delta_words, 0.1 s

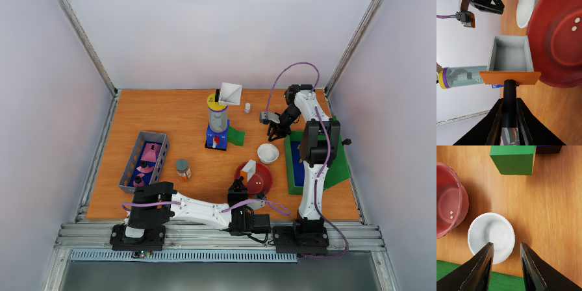R 213 867 554, -47 86 -21, 2 24 97, 30. L 62 820 318, 6 36 93, 5 93 -36, 15. Camera 966, -1 86 51, 100 1 0

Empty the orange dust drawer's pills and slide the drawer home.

R right 0 tipaway 0 close 1 L left 49 up 5 away 4 tipnear 7 ccw 9 tipright 23 close 6
